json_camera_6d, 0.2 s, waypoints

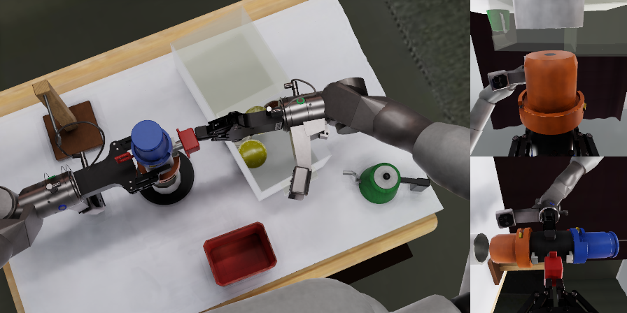R -58 -38 1076, -98 19 -4, -2 -30 -95, 5. L -129 -3 1070, 92 -37 10, -39 -89 24, 48. Camera 1214, 0 -26 -97
{"right": {"position": [-0.058, -0.038, 1.076], "rotation": [0.189, 0.937, -0.295, -0.019, -0.297, -0.955], "gripper": 0.005}, "left": {"position": [-0.129, -0.003, 1.070], "rotation": [-0.001, 0.262, 0.965, -0.387, -0.890, 0.242], "gripper": 0.048}}

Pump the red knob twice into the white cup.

{"right": {"position": [-0.046, -0.042, 1.077], "rotation": [0.190, 0.933, -0.305, -0.024, -0.307, -0.952], "gripper": 0.007}, "left": {"position": [-0.129, -0.003, 1.070], "rotation": [-0.002, 0.262, 0.965, -0.388, -0.890, 0.241], "gripper": 0.034}}
